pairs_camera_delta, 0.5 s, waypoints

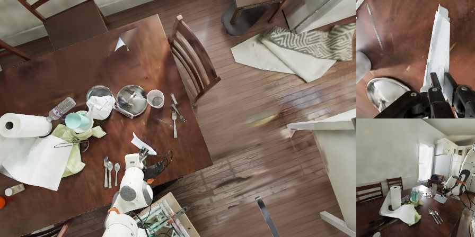R -191 171 1280, 5 -41 91, -58 73 36, 9. Camera 1429, 0 -5 -100

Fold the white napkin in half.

position x=+51 y=-80 z=+52 rotation rx=-1.5 ry=+3.3 rz=-0.3 grip=-9
